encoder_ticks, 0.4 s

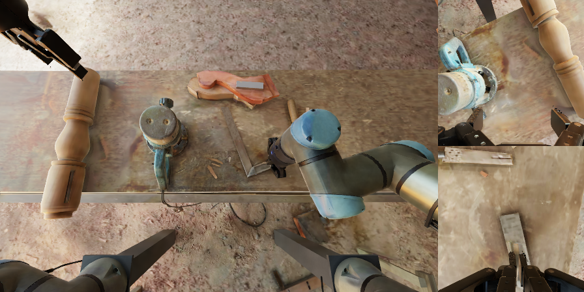R joints 107 -83 126 -134 -90 -80, 380 -143 57, 0 1 -100, -99 -12 0, 6. L joints 71 -87 84 -87 -90 7, 529 363 348, -1 0 -100, 42 91 0, 84. Camera 258 32 669, 28 0 -96, 0 -100 0
3263,1107,3484,519,1026,1143,6,2859,1060,2998,1060,1019,2128,84

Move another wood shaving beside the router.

3423,1204,3375,531,1024,1302,0,2859,1060,2998,1060,1019,2128,84
